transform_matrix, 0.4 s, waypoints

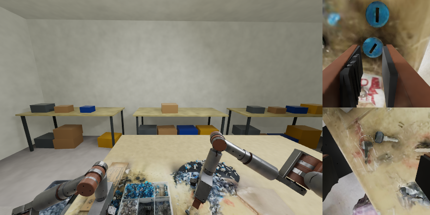R 538 -175 117, 0 24 -97, 88 -45 -11, 72. L 499 255 24, 1 6 -100, -100 -6 -1, 17. Base. Camera 126 -2 634, 98 0 -21, 0 -100 1
right matrix: 0.467 0.884 0.005 0.538 0.858 -0.454 0.241 -0.175 0.216 -0.108 -0.970 0.117; gripper: 0.072
left matrix: 0.063 -0.998 0.006 0.499 -0.996 -0.062 0.063 0.255 -0.063 -0.010 -0.998 0.024; gripper: 0.017
base: 0.000 0.000 0.000

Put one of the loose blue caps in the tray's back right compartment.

right matrix: 0.467 0.884 0.005 0.538 0.858 -0.454 0.242 -0.175 0.216 -0.108 -0.970 0.117
left matrix: 0.064 -0.998 0.001 0.499 -0.996 -0.063 0.056 0.237 -0.056 -0.005 -0.998 0.073; gripper: 0.011
